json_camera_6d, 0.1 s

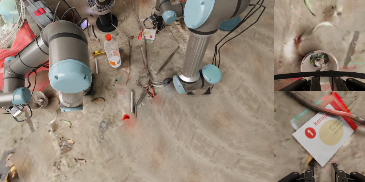R 154 -490 1145, -1 26 97, -60 -78 20, 37. L -674 73 876, -15 12 98, -72 67 -20, 22. Camera 991, 1 -26 -97
{"right": {"position": [0.154, -0.490, 1.145], "rotation": [-0.802, 0.573, -0.166, -0.597, -0.777, 0.200], "gripper": 0.037}, "left": {"position": [-0.674, 0.073, 0.876], "rotation": [0.679, 0.734, 0.012, -0.719, 0.667, -0.196], "gripper": 0.022}}

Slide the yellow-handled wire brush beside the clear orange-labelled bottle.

{"right": {"position": [0.142, -0.481, 1.143], "rotation": [-0.802, 0.574, -0.167, -0.598, -0.776, 0.202], "gripper": 0.037}, "left": {"position": [-0.674, 0.073, 0.876], "rotation": [0.679, 0.734, 0.011, -0.719, 0.667, -0.195], "gripper": 0.022}}
